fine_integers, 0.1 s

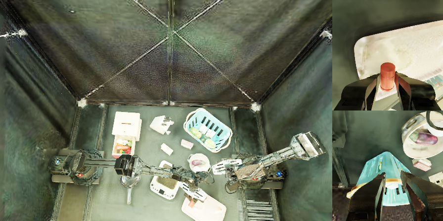R 25 -282 152, 39 11 -91, -25 97 0, 24. L -167 -146 26, -44 -14 -89, -51 -77 38, 22. Camera -210 6 1259, 43 1 -90, 3 -100 0
2484,-28186,15234,-3442,27037,793,2416,-16730,-14560,2589,26604,-8834,-5538,2238

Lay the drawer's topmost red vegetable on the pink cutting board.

2462,-28206,15210,-3437,27040,764,2356,-16904,-14821,3032,26396,-8872,-5369,4128
